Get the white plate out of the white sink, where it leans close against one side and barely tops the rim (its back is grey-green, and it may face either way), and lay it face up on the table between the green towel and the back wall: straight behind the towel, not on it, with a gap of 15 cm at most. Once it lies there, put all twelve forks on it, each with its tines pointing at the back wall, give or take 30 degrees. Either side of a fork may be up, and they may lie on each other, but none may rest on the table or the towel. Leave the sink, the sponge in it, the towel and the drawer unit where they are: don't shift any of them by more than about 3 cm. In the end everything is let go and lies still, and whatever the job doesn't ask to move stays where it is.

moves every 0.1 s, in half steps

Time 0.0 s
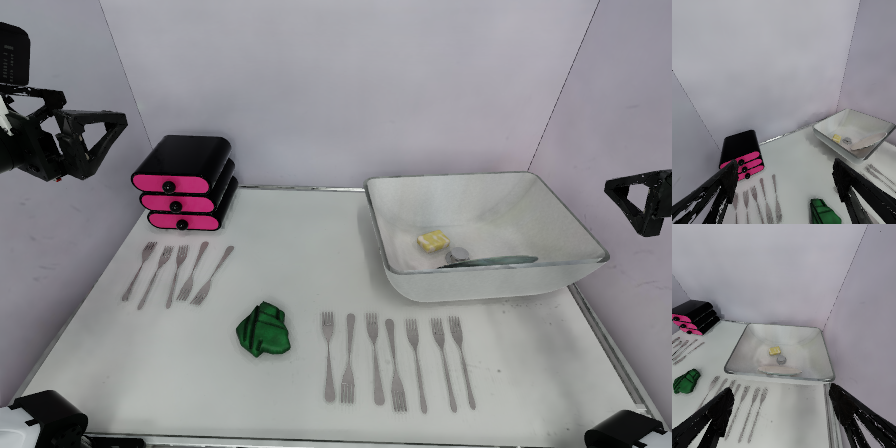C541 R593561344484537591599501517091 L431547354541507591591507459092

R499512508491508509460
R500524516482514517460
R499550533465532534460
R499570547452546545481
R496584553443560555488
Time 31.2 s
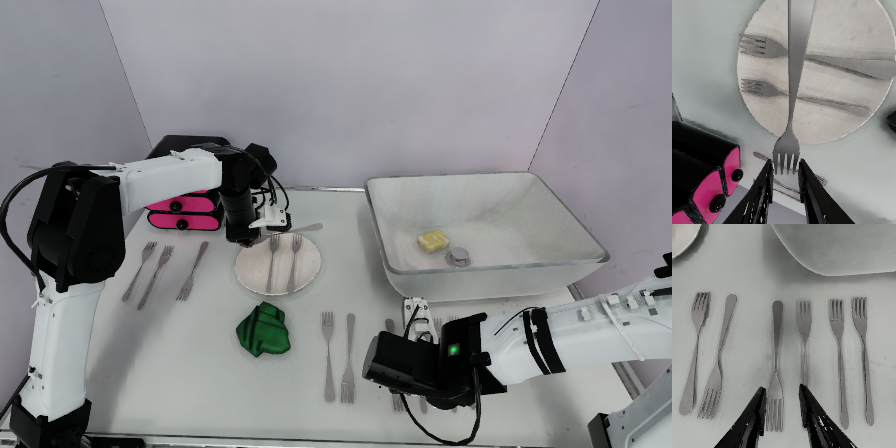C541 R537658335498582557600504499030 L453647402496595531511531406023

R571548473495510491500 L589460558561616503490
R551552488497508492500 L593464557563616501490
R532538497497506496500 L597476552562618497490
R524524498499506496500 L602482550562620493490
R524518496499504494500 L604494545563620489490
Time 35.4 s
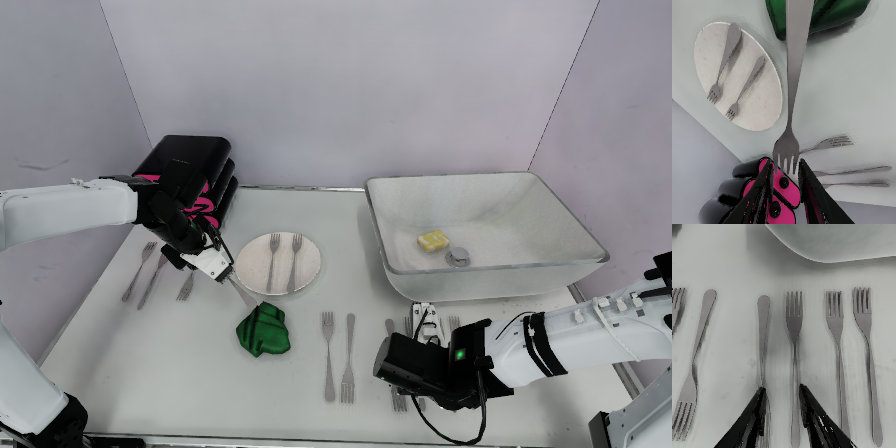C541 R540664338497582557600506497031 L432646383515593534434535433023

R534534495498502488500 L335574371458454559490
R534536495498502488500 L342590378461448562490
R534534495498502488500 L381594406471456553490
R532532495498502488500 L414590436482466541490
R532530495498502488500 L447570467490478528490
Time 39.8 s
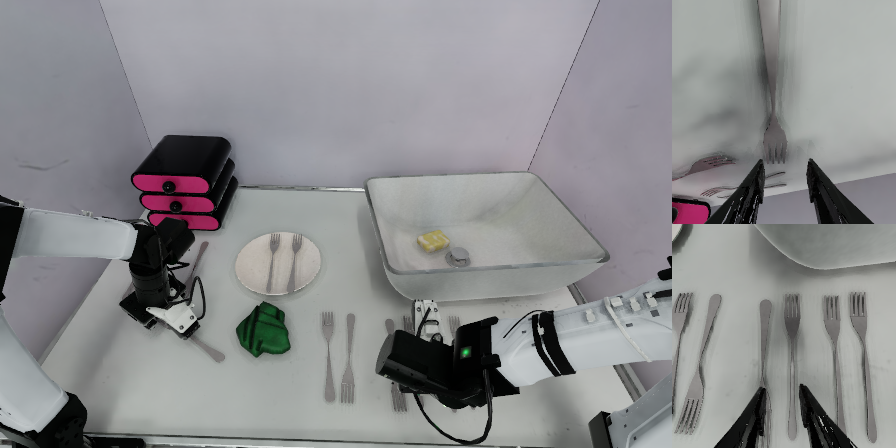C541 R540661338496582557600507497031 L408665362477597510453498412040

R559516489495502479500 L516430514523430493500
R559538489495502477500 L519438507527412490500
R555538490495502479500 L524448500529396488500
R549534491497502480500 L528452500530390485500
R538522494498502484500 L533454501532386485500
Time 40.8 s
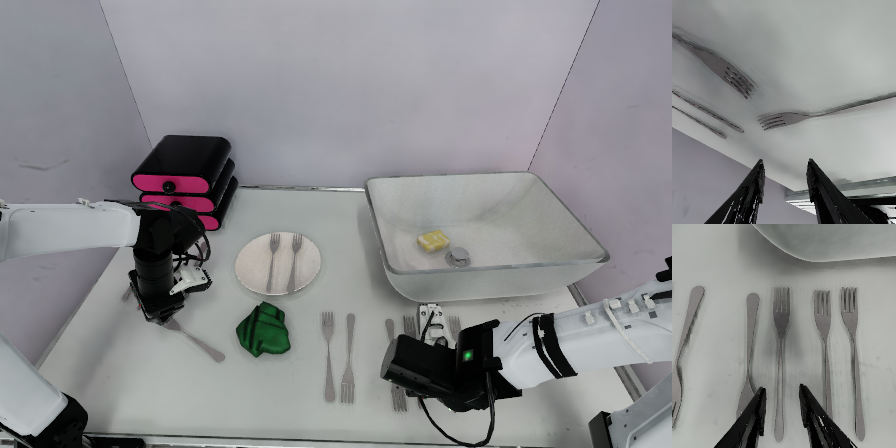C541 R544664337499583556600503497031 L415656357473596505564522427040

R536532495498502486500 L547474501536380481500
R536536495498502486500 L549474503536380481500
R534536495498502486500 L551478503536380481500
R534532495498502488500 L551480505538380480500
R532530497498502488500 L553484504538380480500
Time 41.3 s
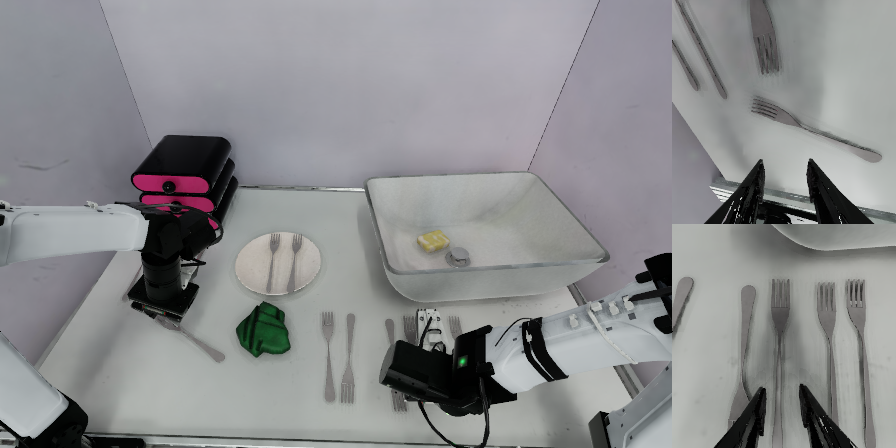C541 R544668337500583556600502497031 L421656355475597502596525488040

R534528497498502488500 L551486503536380481500
R534528495498502488500 L551490503536380481500
R536528495498502488500 L549496501533380479500
R536528495498502488500 L545498503532394481500
R534526495498502488500 L539502502526408482500
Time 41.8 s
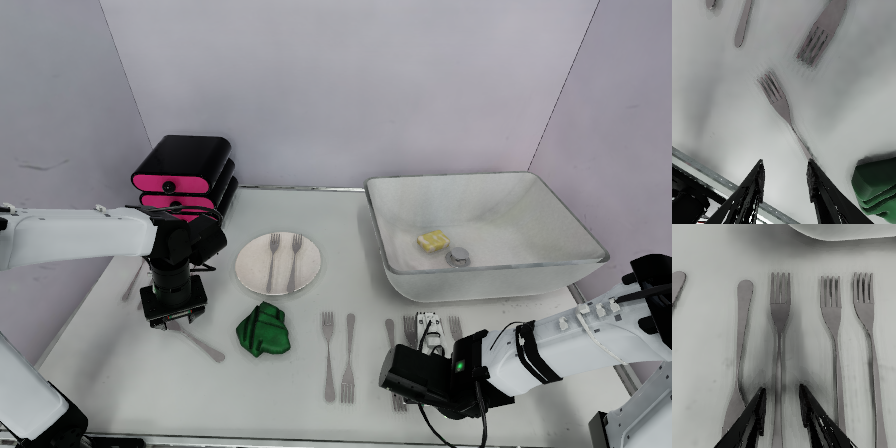C541 R544670337500583556600503497031 L427657354478597502583518553040

R534522495498502488500 L533502503522428485500
R536520495498502486500 L529502504518442485500
R537520492498502486500 L529502504516450487500
R537520492498500486500 L529502504516456487500
R537520492498502486500 L529504502514460488500
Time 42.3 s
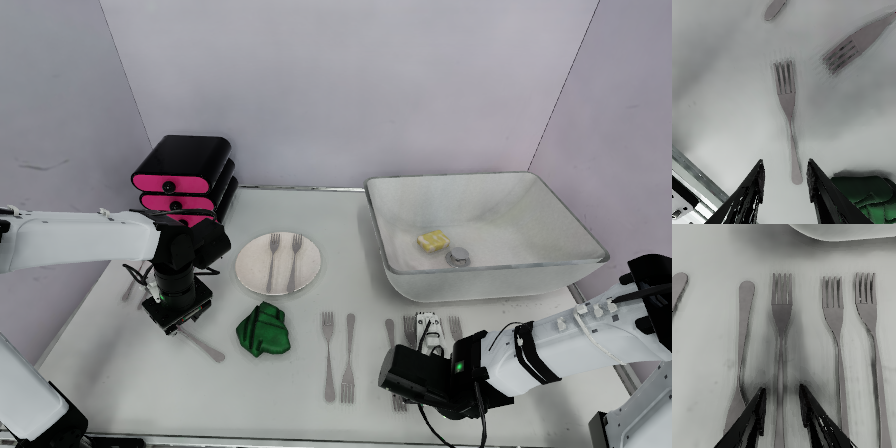C541 R543670337499582557600503497031 L429658354480598503561510579040

R537520492498502486500 L527504502515462490500
R539520492496502484500 L523500505511472490500
R539520492496502484500 L521498507509484491500
R539520492496502484500 L517496508507492493500
R539520492496502486500 L517496506507498493500
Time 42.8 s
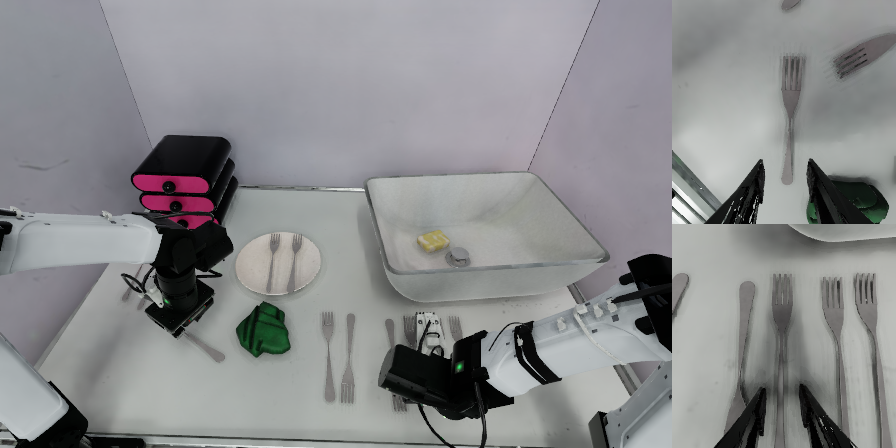C541 R543670337499582557600503497031 L430658354481598504549506587040

R539520492496502484500 L517496506505500493500
R537520492496502486500 L517496506505500493500
R537520492496502486500 L517496506505500493500
R537520492496502484500 L517496506505500493500
R537520492496502484500 L515496506505502493500
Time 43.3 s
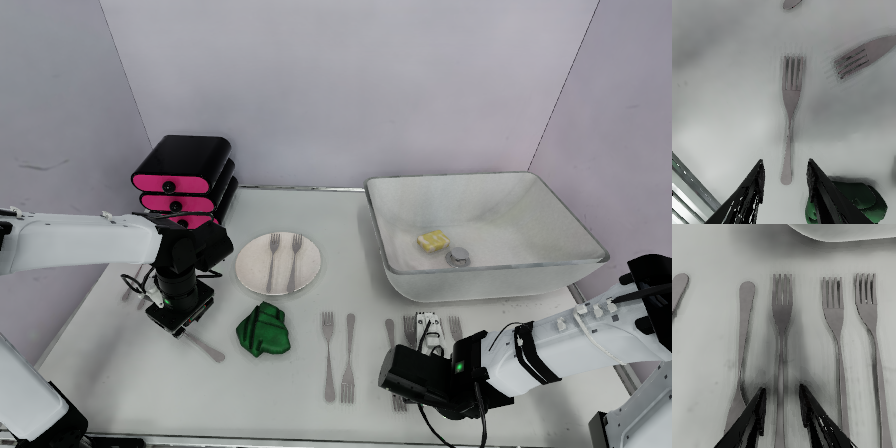C541 R543670337499582557600503497031 L430658354482598504548506587040

R537520492496502484500 L515496506505502493500
R537520492496502486500 L515496506505502493500
R537520492496502486500 L517496506505502495500
R537520492496502484500 L517496506505502495500
R537520492496502484500 L517496506505502495500
R537520492496502486500 L515496506505502493500
R537520492496502486500 L515496506505502493500
R537520492496502486500 L513496504505502495500
R537520492496502484500 L513496504503502495500
R537520492496502484500 L512496502503502495500
R537520492496502484500 L510496502
R537520492496502486500 L511496504503502495500
R537520492496502486500 L511496504
R537520492496502484500 L510496502
R537520492496502484500 L511496504
R537520492496502486500 L510496502
R537514492496500486500 L511510504503506495500
R537510492496502484500 L511526506503512495500
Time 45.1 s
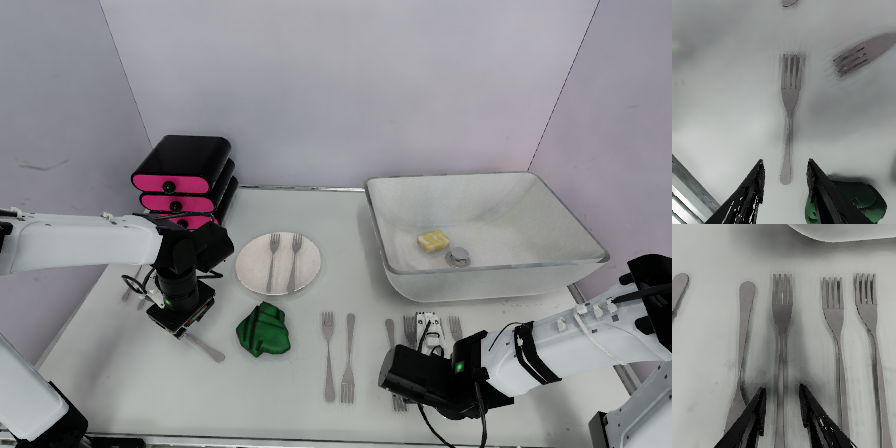C541 R543670337499582557600503497031 L430659354482598504549505587040

R537510492496502484469 L511536506503512495500
R537510492496502486469 L513540508503512495500
R535486493496502486483 L514534510503510495500
R533462493496502488494 L514528510503510495500
R518434485495502493494 L514522510503508495500
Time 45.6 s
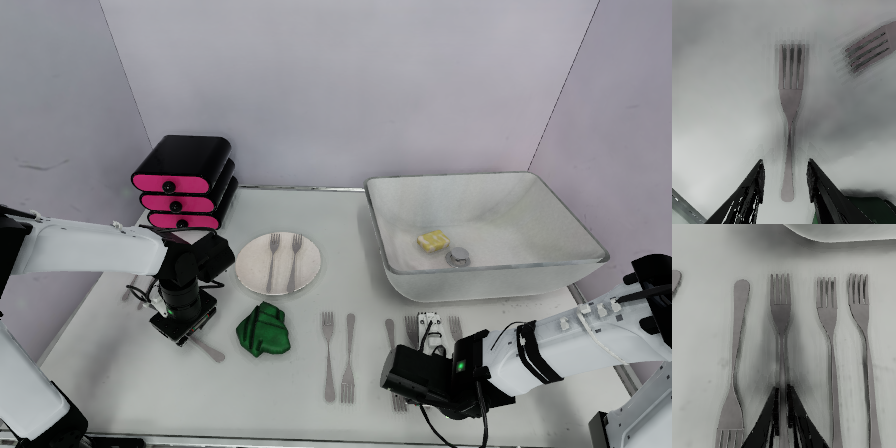C541 R546669337502583556600500497007 L430665354483598505551504586040

R497408482496502499494 L513520508501508496500
R444398476492502511494 L511522506502506498500
R410402465486502516494 L511520504502506498500
R383422489485500518494 L511520504502506498500
R375444518484500515494 L511518504502506498500
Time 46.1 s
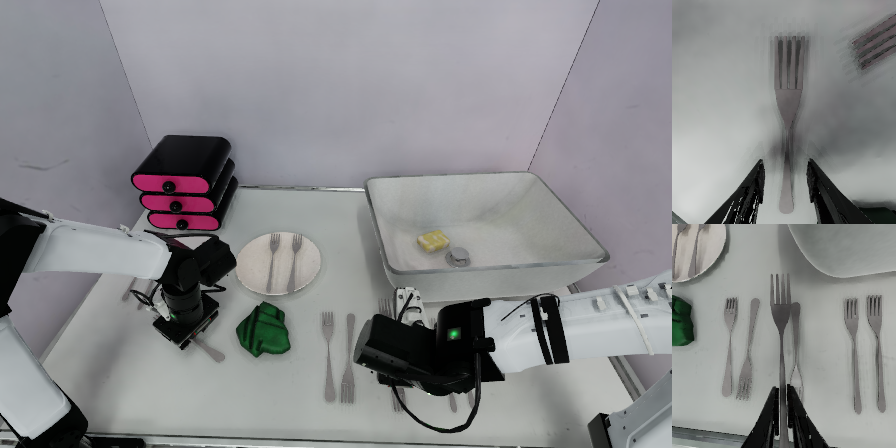C541 R526650335488584553599514499007 L431668354483598506551504586040

R384470562487500510494 L511516504502506498500
R390480591491500509494 L508516503502506498500
R396486614498498510494 L509516505502506498500
R393486625502496514494 L508518503500506498500
R390492631505494518494 L508518503500506498500
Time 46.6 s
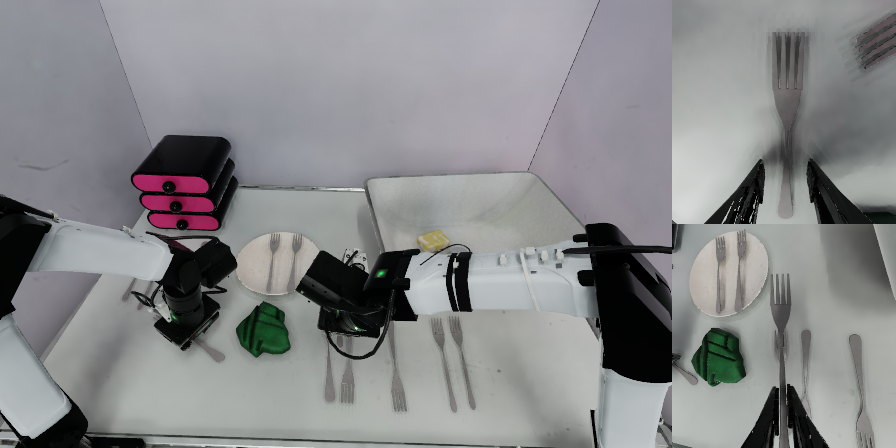C541 R503648355482585550597523495007 L431669354483598506551504586040

R389496638507492521494 L508516503502506498500
R391504641508492525494 L508516503502506498500
R394510645508492527494 L508516503502506498500
R394520643507492531494 L508518503500506498500
R395526641507492533494 L508518503500506498500
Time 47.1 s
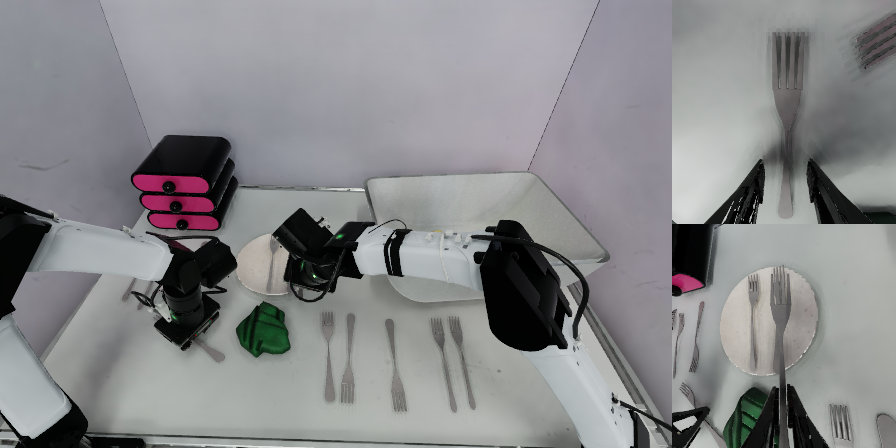C541 R483654385470579553593538496007 L431669354483598506551504586040

R415530612505492532494 L508516503500506498500
R432530585504492528494 L508516503502506498500
R458524543503492520494 L508516503502506498500
R468512519504494516494 L508516503502506498500
R477492507506494511494 L508518503502506498500
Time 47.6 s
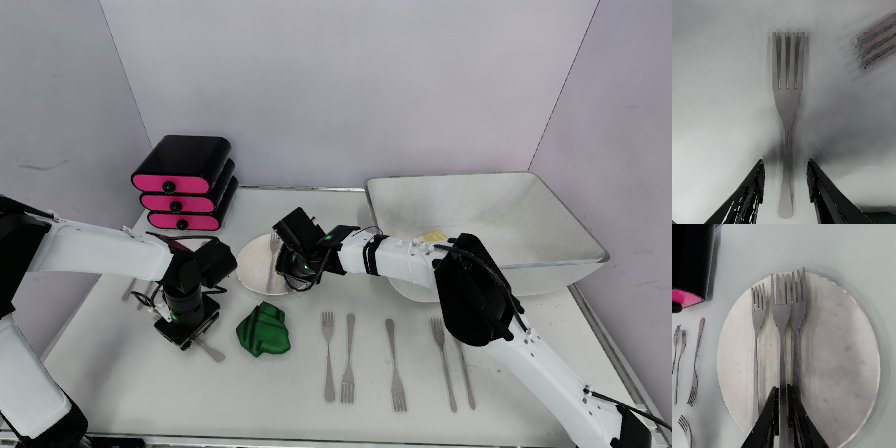C541 R474664398461576552588547498007 L431669354483598506551504586040

R482482505505496509494 L508518503500506498500
R490488501505496505494 L508518503500506498500
R492492499 L508516503502506498500
R494492499 L508516503502506498500
R494492499 L508518503500506498500
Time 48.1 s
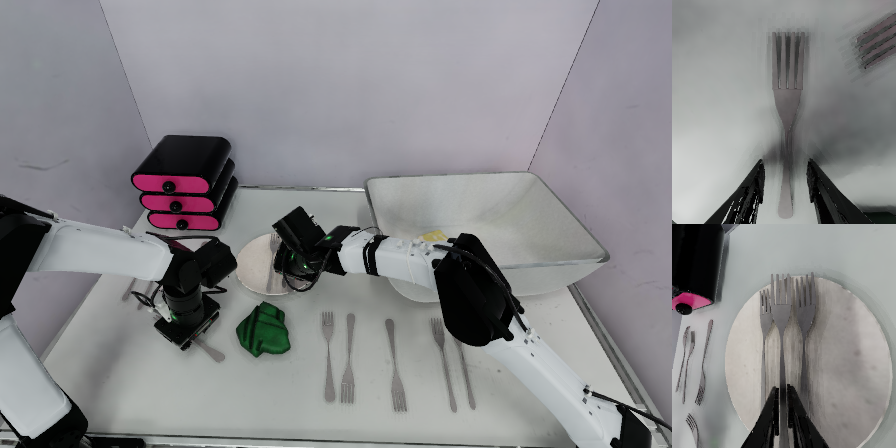C541 R473663399459574553587549499007 L431669354483598506551504586040

R496492499 L508518503500506498500
R496494499 L508516503502506498500
R496494499 L508516503502506498500
R496494499 L508518503500506498500
R496494499 L508518503500506498500
R495494497 L508516503502506498500
R495494497 L508516503502506498500
R496494499 L508516503500506498500
R496494499 L508516503502506498500
R496494499 L508518503502506498500
R495494497 L508518503502506498500
R496494499 L508518503500506498500
R498494498 L508518503500506498500
R498494498 L508516503502506498500
R498494498 L508516503502506498500
R498492498 L508516503502506498500
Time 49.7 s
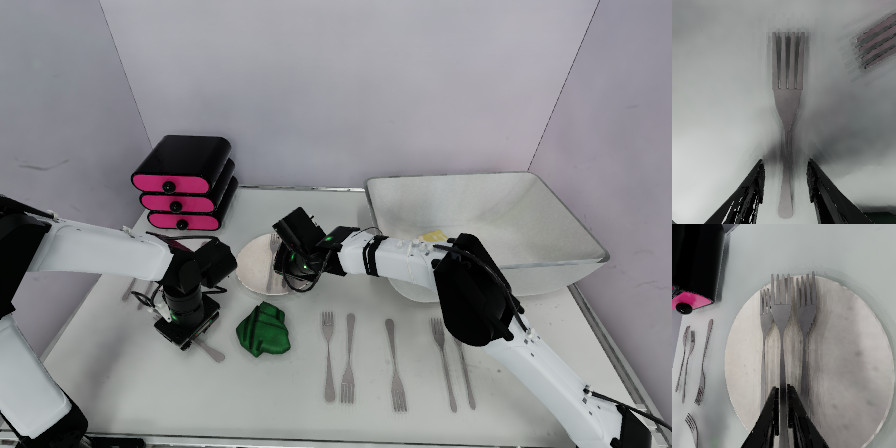C541 R473664399458574553587549500007 L431669354483598506551504586040

R498492498 L508518503500506498500
R496490499 L508516503502506498500
R496490499 L508516503502506498500
R498490500500500502514 L508508503500506498500
R498492500500500502514 L508498503500506498500
R498468500500500502512 L508498503500506498460
R496446499 L508498503500506498460
R515432480501500494500 L511476504502506498478
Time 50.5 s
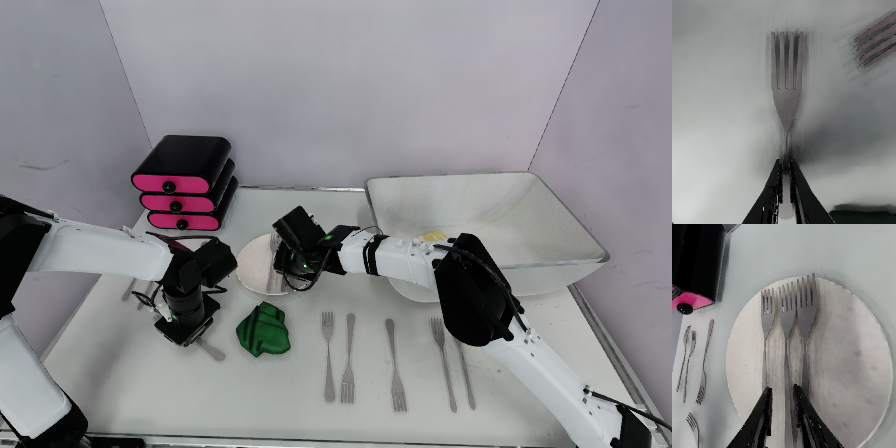C541 R473662399458574553587550500019 L431669355483598506551503586006

R533426461502502488500 L511454504502506498495
R576430424502506473508 L512426510502510498495
R604418394507508465508 L515400522504514497495
R621404375513508462505 L533388562506540501495
R625402376517508465500 L544392591505564505495
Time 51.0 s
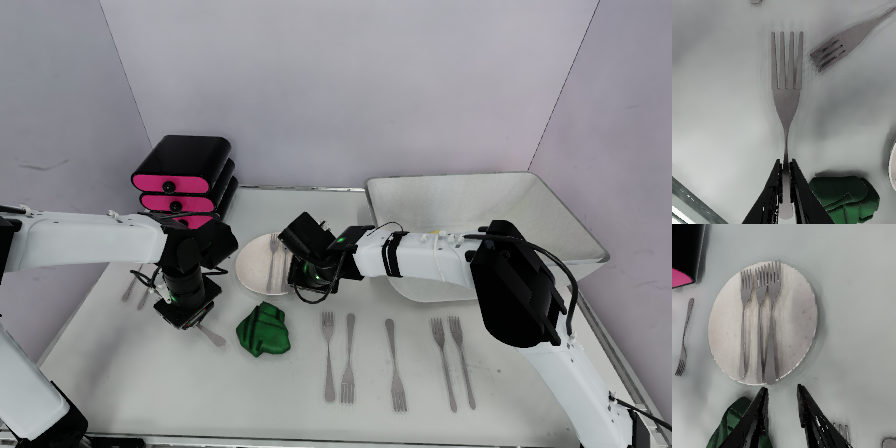C541 R487656382472581552594533499027 L434657360485598509559501581006

R636420383517510467500 L558418621503584510495
R647444389517512467500 L565446636500596514495
R658464392513512468500 L569480641498600514495
R660474393512512470500 L570496647498600510495
R663484397508512475500 L570516647499598504495
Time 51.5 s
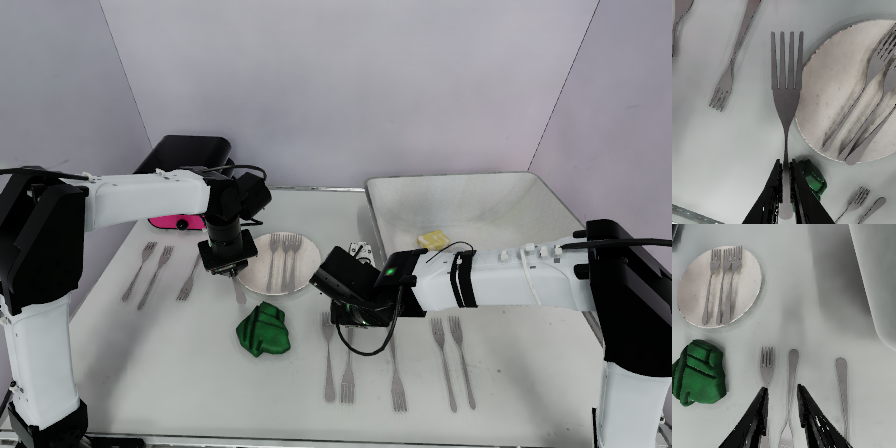C541 R513650358487582556599514501027 L450651384488598516591505540006

R663494401505512479500 L574532645496596499495
R666512409499512482500 L561546610495580495495
R669526412493512483500 L548550582495564495495
R662538421489512483500 L526540541497542494495
R655544425486512486500 L521526531503526493495
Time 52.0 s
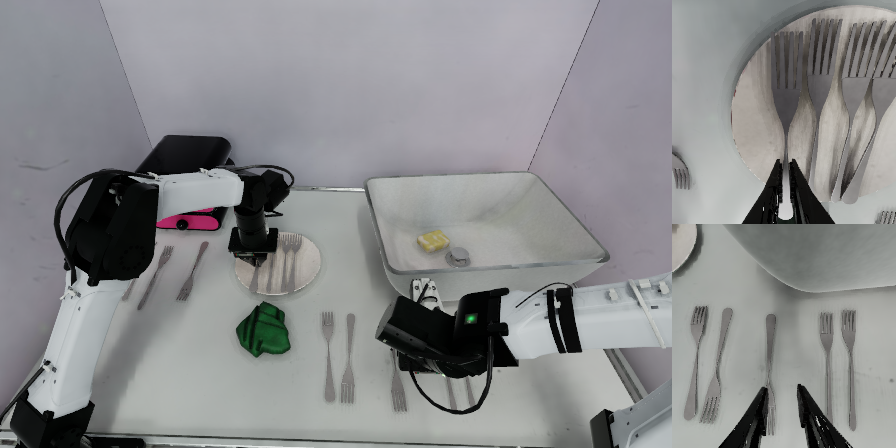C541 R542654340497584553600505498027 L458663399493599512600507502006

R622538437488510488500 L516504526507514491495
R595534448487508492500 L514496528509508491495
R556520467491506493500 L511494523507506493495
R537512478493506495500 L509496521507504493495
R524506486495506495500 L507496521507502493495
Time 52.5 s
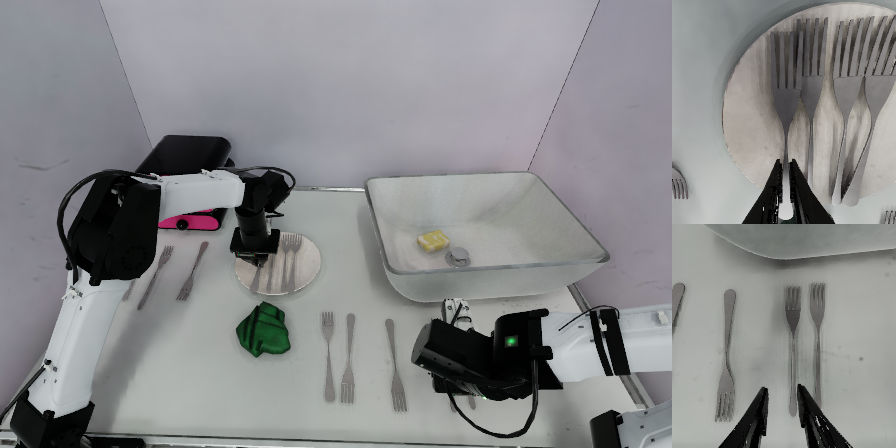C541 R554659334500587549600503496027 L459664400495599513600505498006

R523504489497504494500 L507496521507502493495
R523504489497504494500 L507496519505502495495
R525504488497504492500 L505496518505502495495
R525504488497504492500 L505496518505502495495
R525504488497504492500 L505496518505502495495
R525504488497504492500 L505496518505500495495
R523504489497504492500 L505496518505500495495
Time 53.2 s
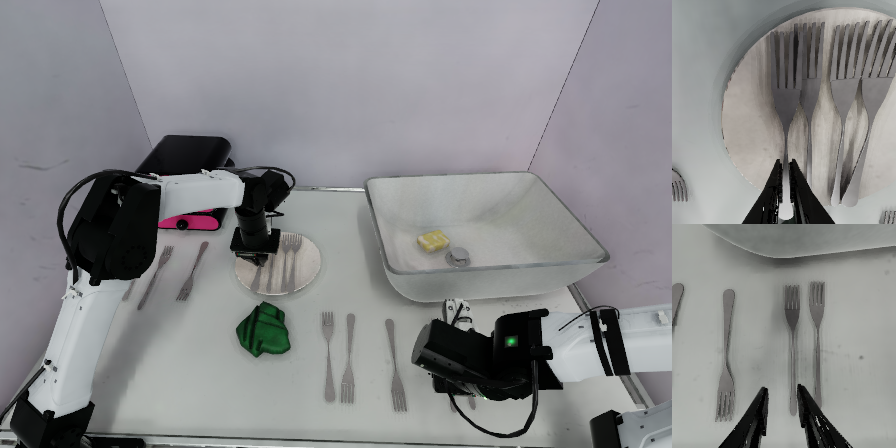C541 R554659334500587549600503495027 L459664400496599513600505497006

R521504491497502494500 L505496518505500495495
R517502493 L506496515505500495495
R514500496 L506496515505500495495
R510500497 L506496515505500495495
R510500497 L506496513
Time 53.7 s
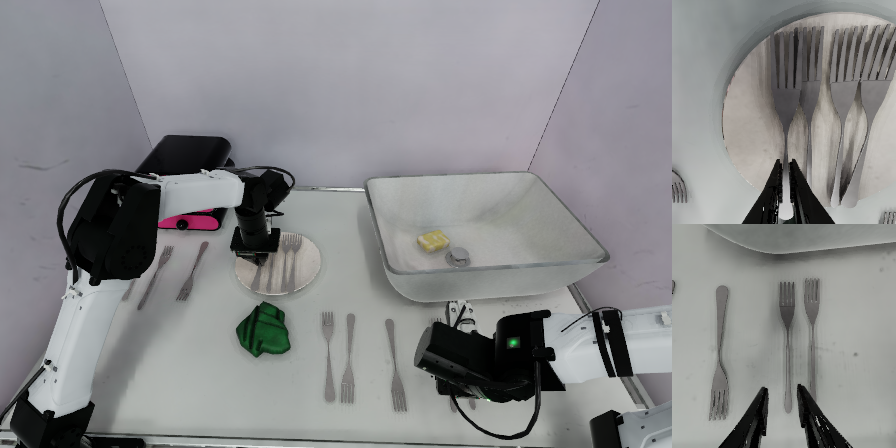C541 R556659333502588548600501494027 L459664401496599514600504497006

R510500497 L506496513
R510500497 L504496512
R510500497 L503496510
R508500497 L503496510
R508500497 L503496510
R508500497 L503496508
R506500499 L503496508
R506500499 L503496508
R506502499 L503498508
R506502499 L503498508
R506502497 L503496508
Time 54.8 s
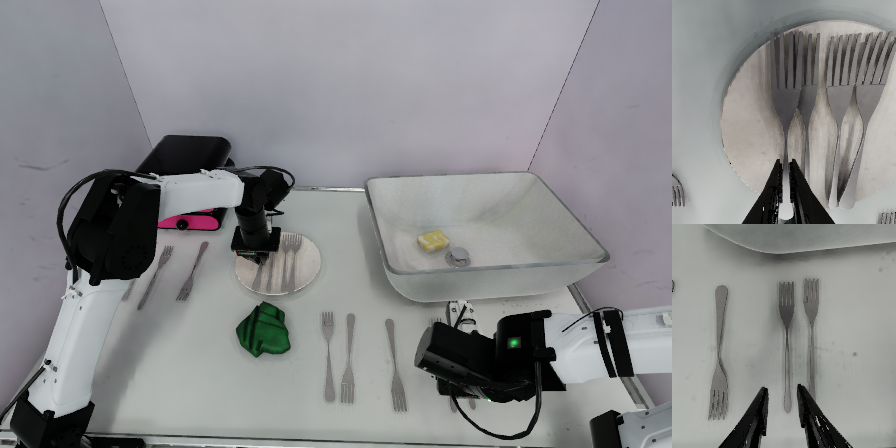C541 R556659333502588548600501494027 L460664401497599515600503497006

R506500499 L501498506
R506500499 L501498506
R511516506 L501498506502502498514
R514530514 L501498506502502498514
R515540516 L501476506500502500512
R505542518 L501454504
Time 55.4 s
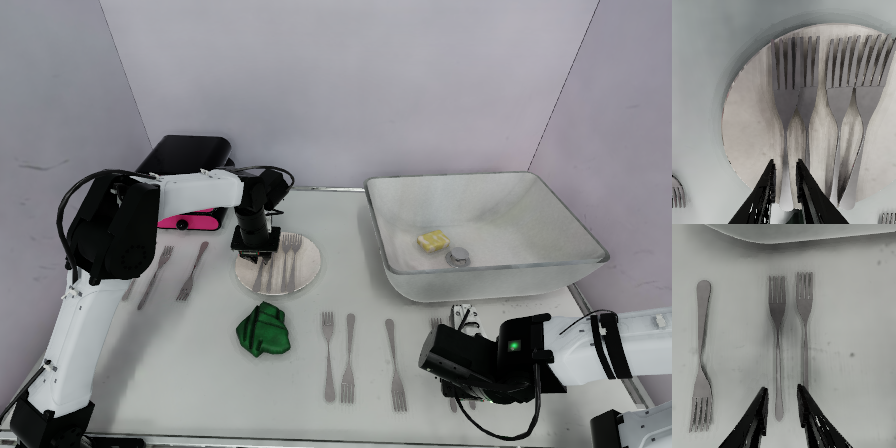C541 R559663333504588547600500493027 L459663402497599515600503497018

R494534513 L480442499
R489530510 L459438494498500500500
R489522510 L408444477494500501517
R491520509 L366436469492500501517
R493520509 L338436459494502499510
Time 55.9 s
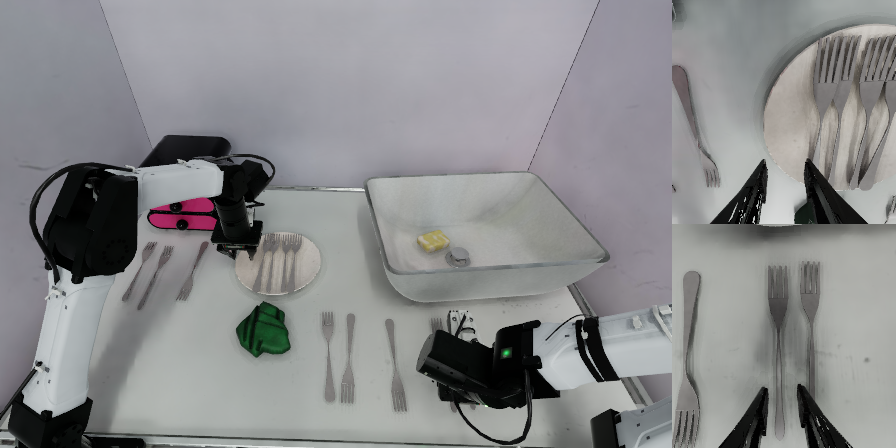C541 R559668334503588547600500493027 L446658400496599511600504499035

R495520509 L330442460496504499500
R495520507 L336464458498506498500
R497520507 L344482458498508498500
R497518507 L351504463499510496500
R497518507 L356518469501512496500
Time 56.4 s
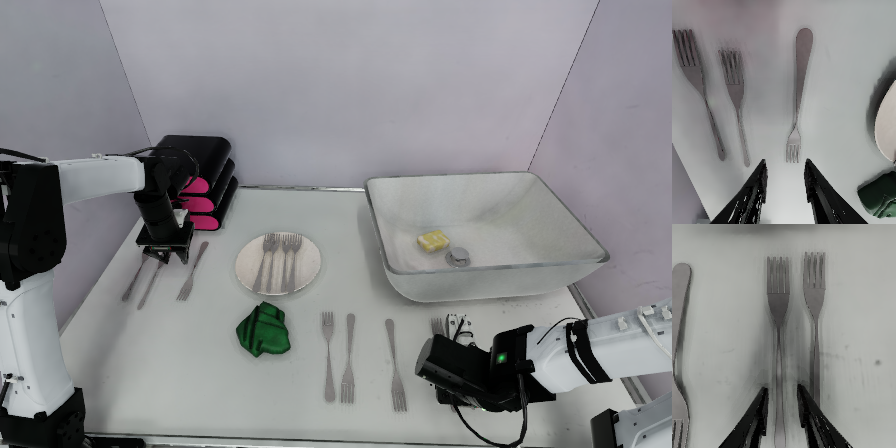C541 R558670334503588548600501493027 L411655392495600504600505503035

R497516507 L384528479503512495500
R499516506 L413530489505512495500
R503516504 L460530504510514497500
R503516504 L490534512510512497500
R504516501 L508524511510510497500
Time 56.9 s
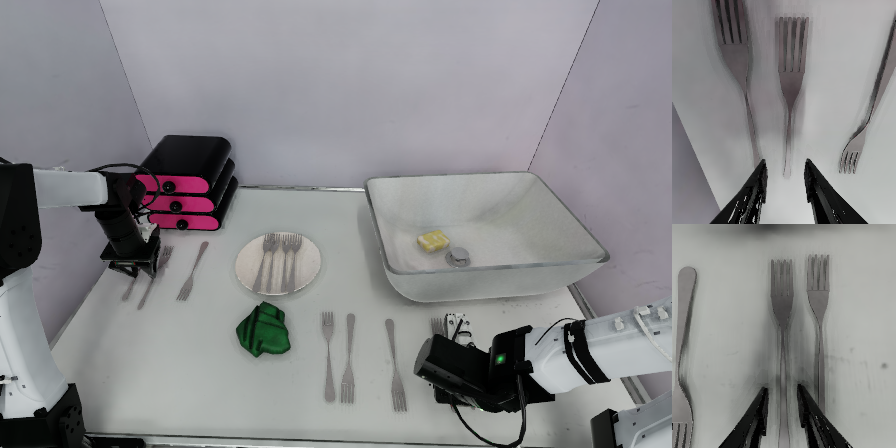C541 R557671335501587549600502493027 L395663389497600504600503501035

R504516501 L511514508506506497500
R504516501 L511508506504506497500
R504516501 L510506502
R504516501 L510506501
R504516501 L510506499
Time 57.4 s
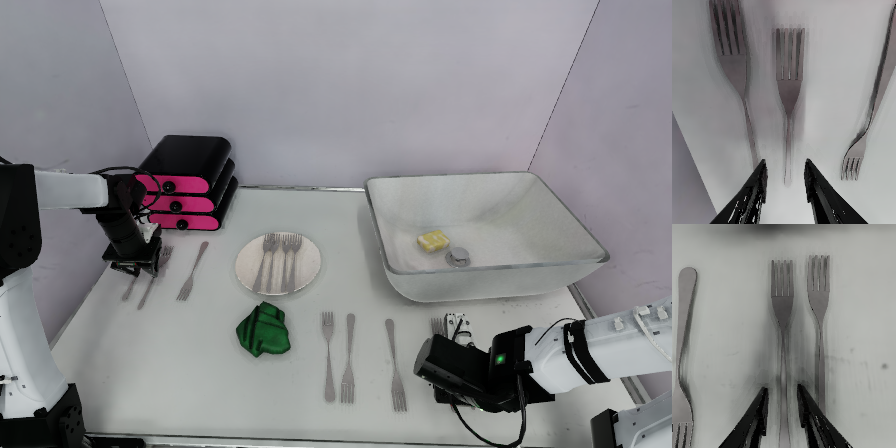C541 R557671335501587549600502494027 L395663390497600507600503499035

R504516501 L512514496
R504516501 L512522496
R504516501 L512528496
R504516501 L512532496
R504516501 L512532496
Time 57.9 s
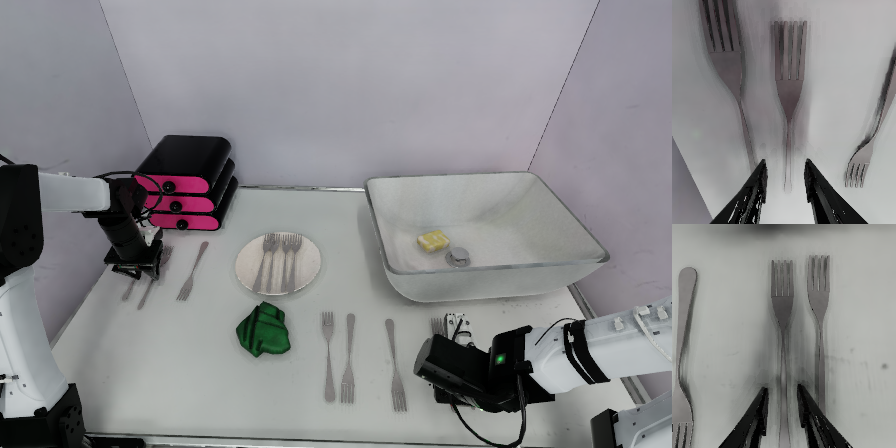C541 R557671335501587549600502494027 L395666390497600507600503499035

R504516501 L512530498
R504516501 L510526499
R504516501 L510524499
R504516501 L510524499
R504516501 L510524497
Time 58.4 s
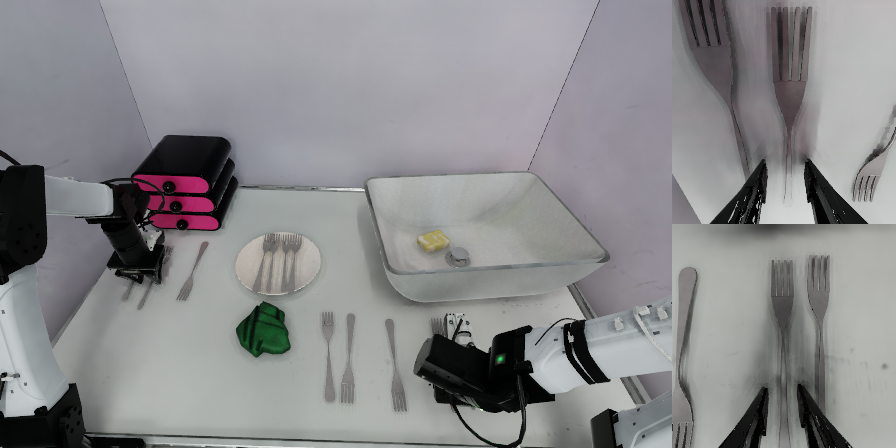C541 R557671335501587549600502494027 L395669390497600507600503499035

R504516501 L512524496
R504516501 L512528496
R504516501 L512528496
R504516501 L510528497
R504516501 L510526497
R504516501 L512526496
R504516501 L512528496
R504516501 L512528496
R504516501 L510526497
R504516501 L510528497
R504516501 L510512497
R504516501 L510498497
R504516501 L512498496497502496465
R504516499 L510500497499502496465
R504516501 L510500497498502498482
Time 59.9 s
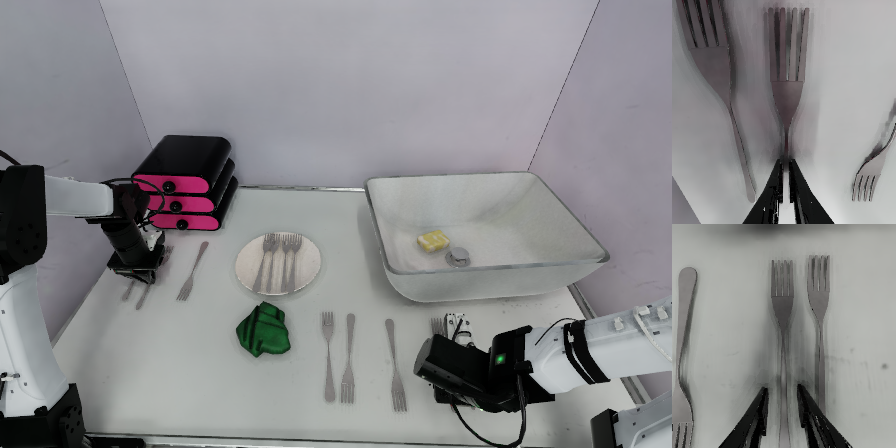C541 R557671335501587549600502494027 L395669390497600507600503498005

R504516501 L510500497
R504516501 L510500497
R504516501 L510500497
R504516501 L510476497
R504516501 L507454495
R504516501 L521426495498498498496
R504516501 L538400496
R504516501 L583382502506498497496
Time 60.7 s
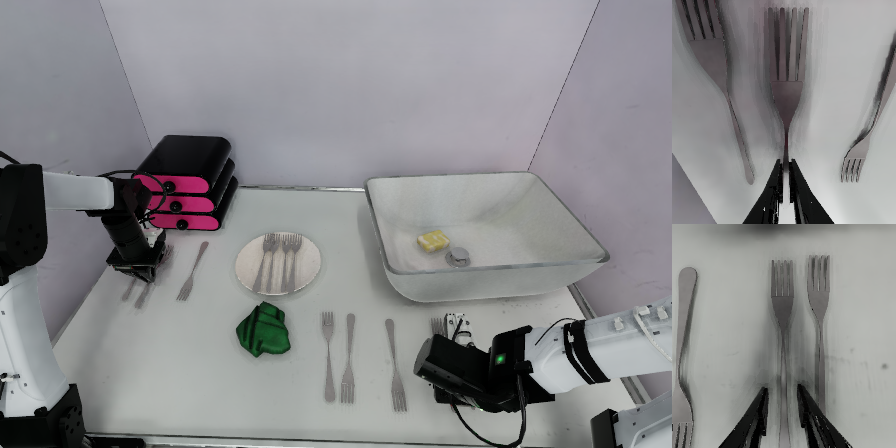C541 R557671335501587549600502494027 L398664389497600503600503498005

R504516501 L622372502507496495496
R504516501 L653388508505496493496
R504516501 L665408510503492492496
R504516501 L668436516501490490496
R504516501 L667462520497488490496
